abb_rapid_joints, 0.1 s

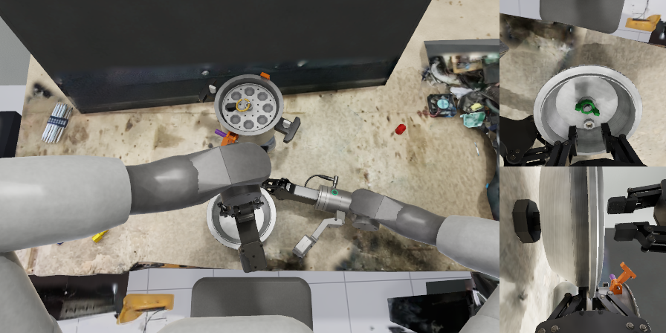R joints 71 50 -120 -92 -33 -15 -46, 390 -16 65, 26 97 0, 1 0 100, 5. L joints -136 8 132 -109 -38 -6 -54, 318 19 103, 1 0 -100, -24 97 0, 32. Camera 146 0 849, 34 0 -94, 0 -100 0
T_ROB_R: MoveAbsJ [71.2,50.0,-120.5,-91.6,-32.7,-15.3,-46.4], vmax, fine, tool0;
T_ROB_R: g_MoveTo 5.0;
T_ROB_L: MoveAbsJ [-135.5,8.4,131.6,-108.6,-37.6,-5.6,-53.9], vmax, fine, tool0;
T_ROB_L: g_MoveTo 31.6;

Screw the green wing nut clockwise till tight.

T_ROB_R: g_MoveTo 0.0;
T_ROB_L: MoveAbsJ [-132.6,9.9,129.0,-108.5,-40.7,4.7,-56.5], vmax, fine, tool0;
T_ROB_L: g_MoveTo 31.0;
